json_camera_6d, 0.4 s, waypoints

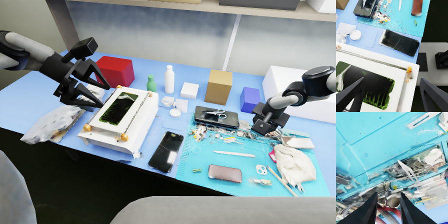R 343 68 615, 1 71 71, -73 -48 49, 28. L -172 -45 435, 70 50 51, 0 72 -70, 70. Base. Camera 511, 0 -70 -71
{"right": {"position": [0.343, 0.068, 0.615], "rotation": [-0.687, 0.516, -0.512, -0.727, -0.480, 0.491], "gripper": 0.028}, "left": {"position": [-0.172, -0.045, 0.435], "rotation": [0.711, -0.489, -0.505, 0.000, 0.718, -0.696], "gripper": 0.070}, "base": [0.000, 0.000, 0.000]}

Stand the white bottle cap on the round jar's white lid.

{"right": {"position": [0.345, 0.069, 0.619], "rotation": [-0.688, 0.517, -0.509, -0.726, -0.483, 0.490], "gripper": 0.018}, "left": {"position": [-0.172, -0.045, 0.435], "rotation": [0.710, -0.489, -0.506, -0.001, 0.719, -0.695], "gripper": 0.070}, "base": [0.000, 0.000, 0.000]}
